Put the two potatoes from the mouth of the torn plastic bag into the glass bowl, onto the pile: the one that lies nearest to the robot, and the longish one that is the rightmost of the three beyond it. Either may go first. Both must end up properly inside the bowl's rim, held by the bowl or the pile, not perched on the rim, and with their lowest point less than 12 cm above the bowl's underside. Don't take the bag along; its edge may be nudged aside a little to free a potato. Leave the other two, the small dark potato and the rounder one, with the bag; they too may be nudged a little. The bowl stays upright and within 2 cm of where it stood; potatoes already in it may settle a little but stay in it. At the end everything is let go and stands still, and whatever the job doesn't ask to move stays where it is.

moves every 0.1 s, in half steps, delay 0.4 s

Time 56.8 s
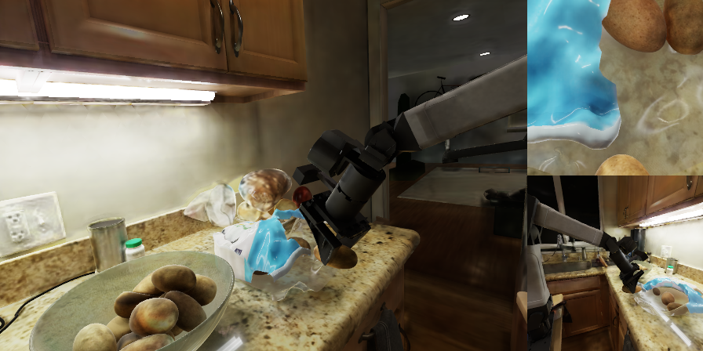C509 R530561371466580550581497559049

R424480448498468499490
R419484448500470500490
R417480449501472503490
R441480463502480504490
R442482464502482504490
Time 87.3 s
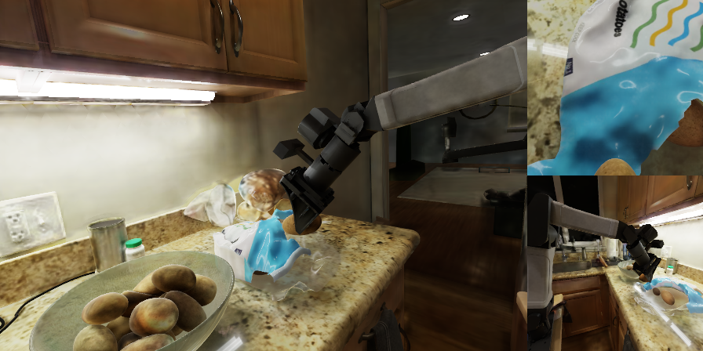C509 R516552383441574532547500588043

R446470443502498501490
R447478441498498499490
R447480441498498499490
R445478440500498500490
R445474440500498500490
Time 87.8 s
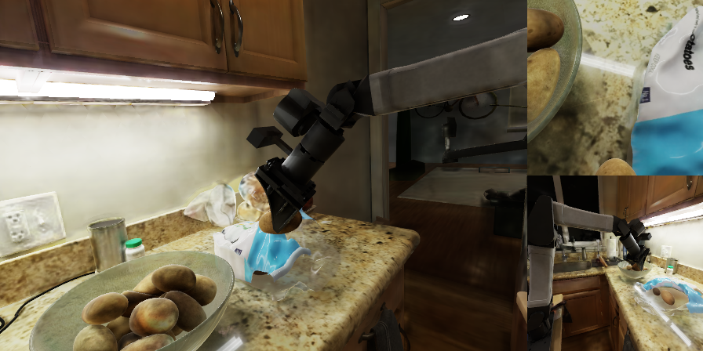C509 R504545370438573529541498591043

R445474440500496500490
R446474443499498502490
R452476448499498502490
R464480463
R471482471499500502490
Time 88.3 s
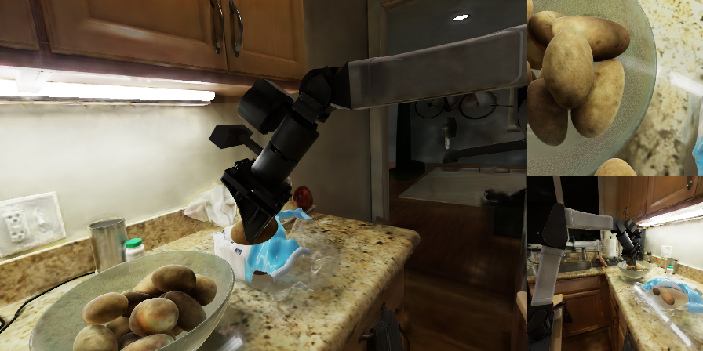C509 R493543356440576524535498594043

R476484474
R475484476
R477486475501500503490
R483486478
R487488483500500500490
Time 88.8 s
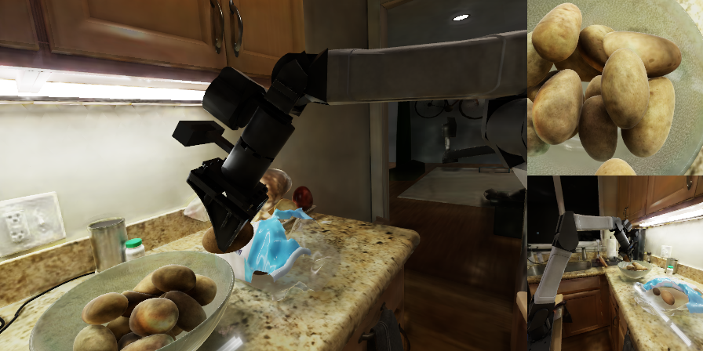C509 R484540346440577521532499595043

R489488487
R487488487
R488488486
R489488487
R494488490
